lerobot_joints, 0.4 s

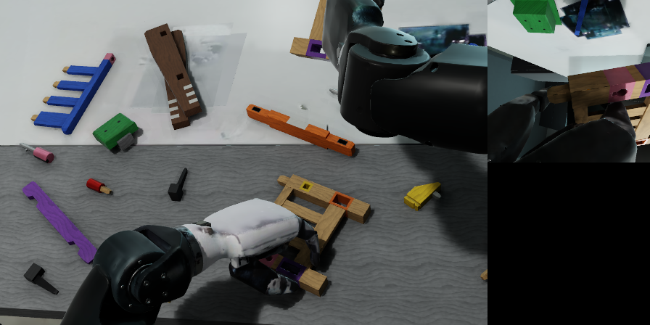R joints -76 -43 79 -11 -70 9 49, 552 -152 187, 67 -50 -54, 53 84 -12, 29, tips 3 88 173, 5 140 185, -7 91 119, -28 92 121, -46 95 119. L joints -18 0 -27 -18 69 6 -56, 337 -57 23, -20 -46 -87, 83 -55 10, 30, tips 14 103 164, 16 157 170, 22 103 108, 41 105 108, 58 110 105. Camera -27 -184 720, 58 25 -77, 16 -97 -19
{"right_j1.pos": -75.9, "right_j2.pos": -43.0, "right_j3.pos": 79.1, "right_j4.pos": -10.6, "right_j5.pos": -69.8, "right_j6.pos": 8.6, "right_j7.pos": 49.3, "right_grip.pos": 31, "right_thumb_x.pos": 2.9, "right_thumb_y.pos": 88.0, "right_thumb_z.pos": 173.1, "right_index_x.pos": 4.8, "right_index_y.pos": 140.5, "right_index_z.pos": 185.3, "right_middle_x.pos": -7.3, "right_middle_y.pos": 90.6, "right_middle_z.pos": 119.1, "right_ring_x.pos": -27.5, "right_ring_y.pos": 92.3, "right_ring_z.pos": 121.5, "right_little_x.pos": -45.9, "right_little_y.pos": 95.0, "right_little_z.pos": 119.3, "left_j1.pos": -18.3, "left_j2.pos": -0.4, "left_j3.pos": -27.1, "left_j4.pos": -18.0, "left_j5.pos": 68.9, "left_j6.pos": 6.4, "left_j7.pos": -56.2, "left_grip.pos": 32, "left_thumb_x.pos": 13.8, "left_thumb_y.pos": 102.7, "left_thumb_z.pos": 164.0, "left_index_x.pos": 16.1, "left_index_y.pos": 156.9, "left_index_z.pos": 170.2, "left_middle_x.pos": 21.7, "left_middle_y.pos": 102.8, "left_middle_z.pos": 107.9, "left_ring_x.pos": 41.2, "left_ring_y.pos": 105.4, "left_ring_z.pos": 108.4, "left_little_x.pos": 57.9, "left_little_y.pos": 109.9, "left_little_z.pos": 104.6}

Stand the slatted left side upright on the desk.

{"right_j1.pos": -70.5, "right_j2.pos": -38.6, "right_j3.pos": 77.5, "right_j4.pos": -13.1, "right_j5.pos": -75.5, "right_j6.pos": 8.8, "right_j7.pos": 54.4, "right_grip.pos": 37, "right_thumb_x.pos": 2.9, "right_thumb_y.pos": 88.3, "right_thumb_z.pos": 173.0, "right_index_x.pos": 4.8, "right_index_y.pos": 139.8, "right_index_z.pos": 185.2, "right_middle_x.pos": -7.3, "right_middle_y.pos": 90.6, "right_middle_z.pos": 119.1, "right_ring_x.pos": -27.5, "right_ring_y.pos": 92.3, "right_ring_z.pos": 121.5, "right_little_x.pos": -45.9, "right_little_y.pos": 95.0, "right_little_z.pos": 119.3, "left_j1.pos": -18.7, "left_j2.pos": -0.2, "left_j3.pos": -26.7, "left_j4.pos": -18.6, "left_j5.pos": 68.4, "left_j6.pos": 6.4, "left_j7.pos": -55.9, "left_grip.pos": 37, "left_thumb_x.pos": 13.8, "left_thumb_y.pos": 103.0, "left_thumb_z.pos": 163.9, "left_index_x.pos": 16.1, "left_index_y.pos": 156.5, "left_index_z.pos": 170.2, "left_middle_x.pos": 21.7, "left_middle_y.pos": 102.8, "left_middle_z.pos": 107.9, "left_ring_x.pos": 41.2, "left_ring_y.pos": 105.4, "left_ring_z.pos": 108.4, "left_little_x.pos": 57.9, "left_little_y.pos": 109.9, "left_little_z.pos": 104.6}
